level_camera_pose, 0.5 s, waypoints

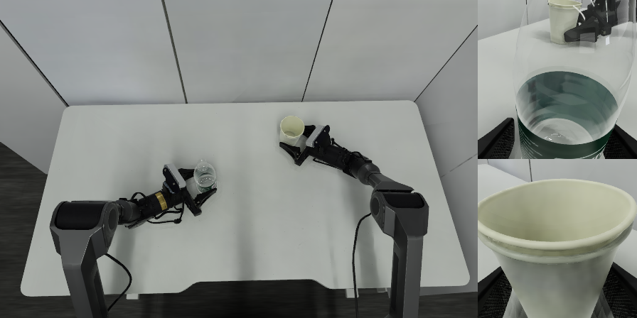R 164 891 495, -80 22 55, 57 2 82, 70. L -92 875 337, 81 28 52, 55 -3 -84, 70. Camera 918, 1 91 42, 100 -1 0
R541723374420522555557502582070 L477719334581528552555497416070

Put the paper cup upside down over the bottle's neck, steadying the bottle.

R541723375421523557559501581060 L478718334580528552555498416059
